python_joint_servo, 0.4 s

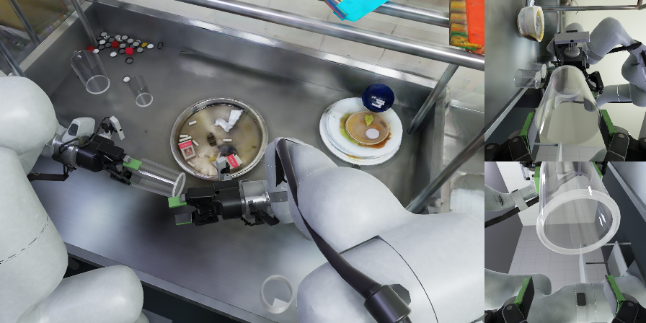R joints 56 27 -17 -124 105 89 -58, 273 260 226, -47 88 0, -1 0 -100, 88. L joints 37 22 10 -127 -46 69 71, 341 377 222, -2 -100 -7, 2 -7 100, 77. Camera 1 -10 974, 51 18 -84, 33 -94 0
right.servo_j([0.981, 0.476, -0.296, -2.169, 1.825, 1.560, -1.021])
right.gripper.move(0.088)
left.servo_j([0.650, 0.387, 0.171, -2.220, -0.803, 1.207, 1.233])
left.gripper.move(0.077)

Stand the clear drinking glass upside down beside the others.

right.servo_j([0.983, 0.467, -0.296, -2.176, 1.824, 1.564, -1.020])
left.servo_j([0.663, 0.381, 0.165, -2.264, -0.828, 1.167, 1.264])
left.gripper.move(0.036)
